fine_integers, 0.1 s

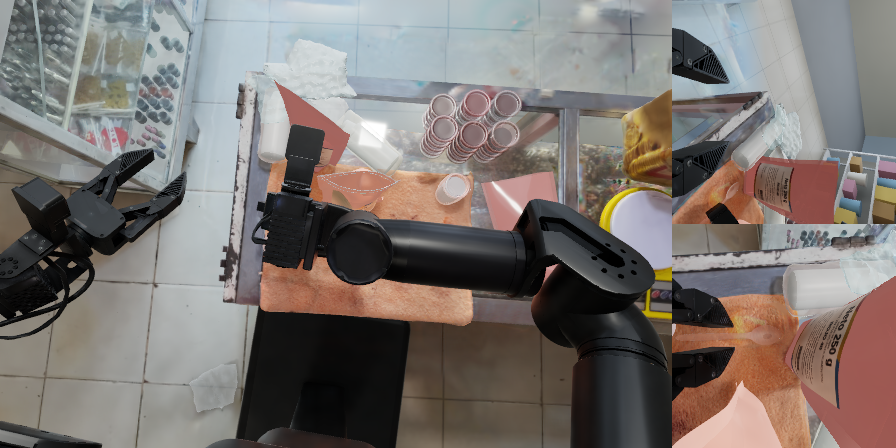R 345 113 30, 25 12 -96, -3 -99 -13, 21. L 359 310 127, 80 -38 -47, -43 -90 0, 62. Camera 228 15 773, 13 2 -99, 16 -99 0
34544,11318,2989,-29897,633,-3739,2097,35863,30962,12738,24516,-5538,14699,6190

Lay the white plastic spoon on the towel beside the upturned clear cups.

33823,10858,4695,-29884,616,-3738,2166,35859,30942,12746,24511,-5536,14699,6224
